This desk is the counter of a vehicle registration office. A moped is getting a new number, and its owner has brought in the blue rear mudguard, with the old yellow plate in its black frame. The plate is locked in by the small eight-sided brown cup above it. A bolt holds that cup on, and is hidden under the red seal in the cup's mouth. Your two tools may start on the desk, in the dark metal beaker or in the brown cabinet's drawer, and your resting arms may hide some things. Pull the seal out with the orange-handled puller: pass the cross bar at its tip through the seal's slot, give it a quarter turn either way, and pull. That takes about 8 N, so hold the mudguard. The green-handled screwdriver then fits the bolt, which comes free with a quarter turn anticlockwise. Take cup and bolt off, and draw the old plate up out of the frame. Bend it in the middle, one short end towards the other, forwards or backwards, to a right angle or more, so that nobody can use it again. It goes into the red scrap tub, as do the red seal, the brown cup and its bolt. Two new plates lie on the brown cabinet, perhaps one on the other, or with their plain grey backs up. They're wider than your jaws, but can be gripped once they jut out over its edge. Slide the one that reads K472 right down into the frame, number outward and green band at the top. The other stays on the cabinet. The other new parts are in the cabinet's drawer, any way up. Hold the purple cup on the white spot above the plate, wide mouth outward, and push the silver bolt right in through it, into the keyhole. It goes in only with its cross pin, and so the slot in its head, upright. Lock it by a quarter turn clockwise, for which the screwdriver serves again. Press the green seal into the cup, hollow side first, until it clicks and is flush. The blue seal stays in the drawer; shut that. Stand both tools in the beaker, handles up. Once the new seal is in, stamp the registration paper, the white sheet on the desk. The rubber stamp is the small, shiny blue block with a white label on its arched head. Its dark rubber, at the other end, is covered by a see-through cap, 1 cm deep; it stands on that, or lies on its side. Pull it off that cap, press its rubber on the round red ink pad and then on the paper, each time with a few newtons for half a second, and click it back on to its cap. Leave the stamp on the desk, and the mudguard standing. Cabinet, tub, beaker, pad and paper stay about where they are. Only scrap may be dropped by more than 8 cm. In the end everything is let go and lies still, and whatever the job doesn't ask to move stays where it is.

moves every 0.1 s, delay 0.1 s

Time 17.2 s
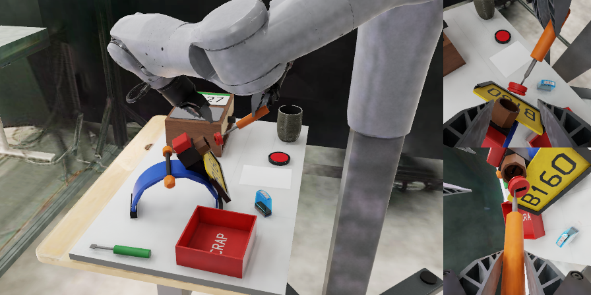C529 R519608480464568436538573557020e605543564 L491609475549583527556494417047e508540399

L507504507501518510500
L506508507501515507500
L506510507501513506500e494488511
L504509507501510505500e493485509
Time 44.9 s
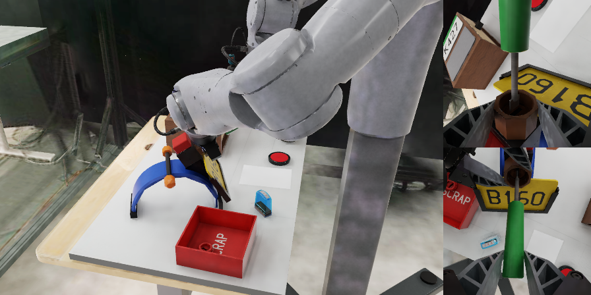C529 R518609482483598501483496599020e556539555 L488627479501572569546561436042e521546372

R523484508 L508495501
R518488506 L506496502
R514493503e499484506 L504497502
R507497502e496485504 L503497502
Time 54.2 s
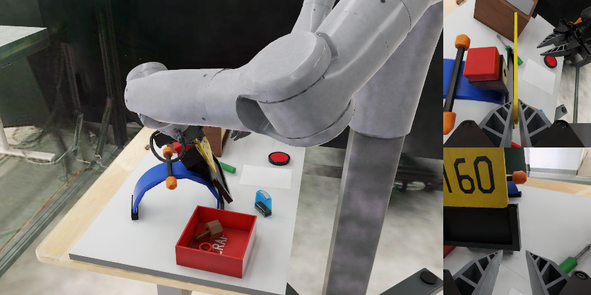C529 R507633505431556455457519588024e576532568 L492615461521577560594468509004e525544366

R497474503496470510500e505489505 L535483503492519523497
R496474503496470509500 L525488502494514518497
R496473500496469510500 L518489503497510512497
R494472498496470511500 L507494500498504506497
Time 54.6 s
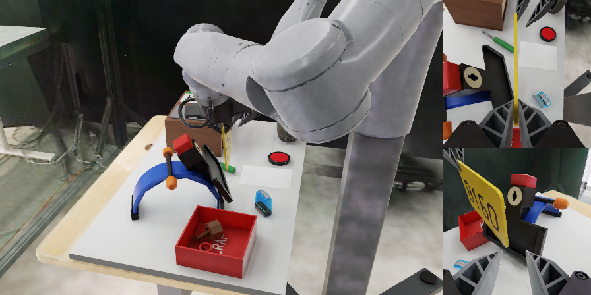C529 R508622504454544423420517558024e575529569 L503611462510587549599493491004e526540361

R495474497496469510500 L502495502
R495477496496472509500 L498497501
R493480496497477508500 L498497501
R496486496498483505500 L499497501
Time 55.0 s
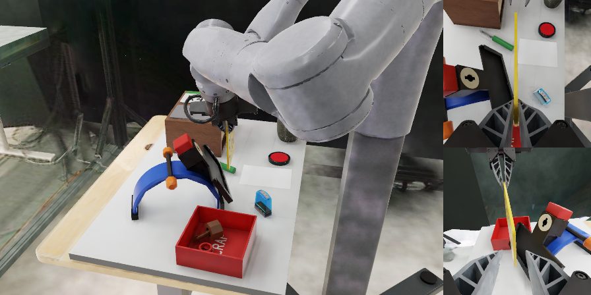C529 R508613503481535408403510524024e568529566 L503611462510587548599494491004e526540361

R495489497498489504500 L499497501
R497494498499495503500 L498497501
R497498499 L499497501
L499497501
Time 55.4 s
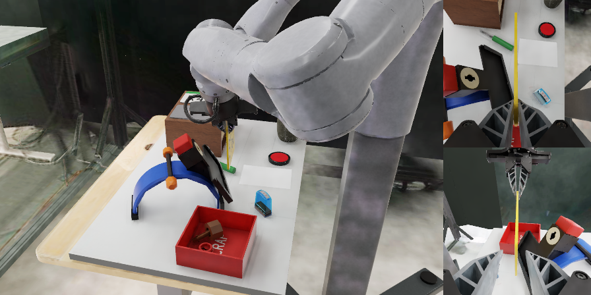C529 R507610502492533406401505510024e563530563 L503611462510587548599494491004e526540361

L499497501
L499497501
L499497501
L498497501
L499498501
hold
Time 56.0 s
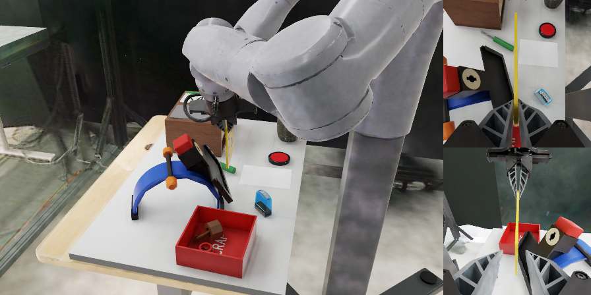C529 R507610502492533406401505510024e562530563 L503610462509587548599495490004e526540361

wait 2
R499502495
R498503491
R499506484
R500508479
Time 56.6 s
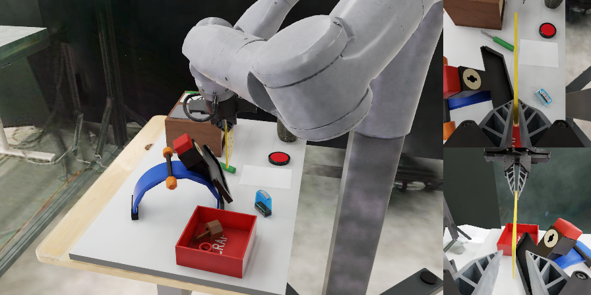C529 R506611499491533406401504511024e561531562 L503610462509587548599495490004e526539361

R501508480
R502506484
R502505488
R502504491
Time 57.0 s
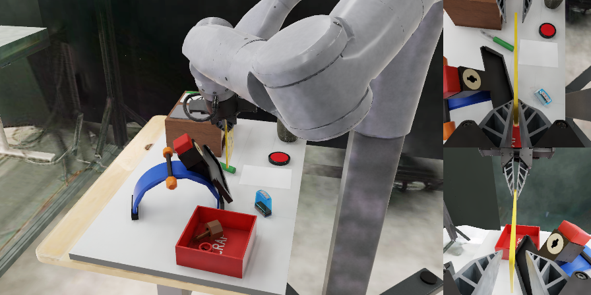C529 R505613493491533406401504511024e559532561 L503610462509587548599495490004e526539361

R502503495500499499476
R502502498500499499476
R502501500500500499489
Re505504501
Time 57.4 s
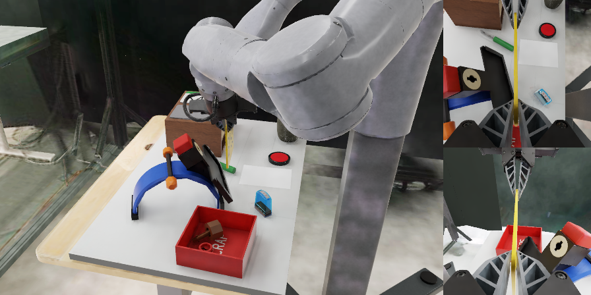C529 R506613491492532406401505510004e559533560 L503610462509587548599495490004e526539361

hold
hold
hold
hold
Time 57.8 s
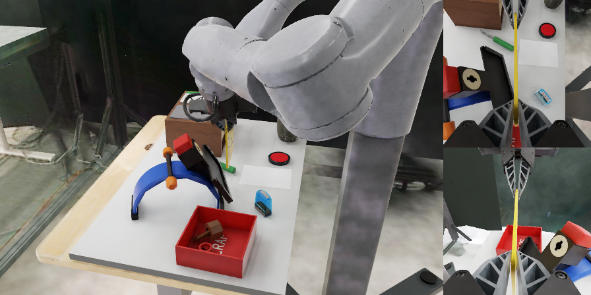C529 R506613491492533406401505510004e561533561 L503610462509587548599495490004e527540361

R505501500501508498497 L503500499500495501497
R509501499501516496497 L506500499500489502497
R514499499500519495497 L511500500500488502497
R514499498500519496497 L512500501500488502497
R515499497500519496497 L512501501500488501497
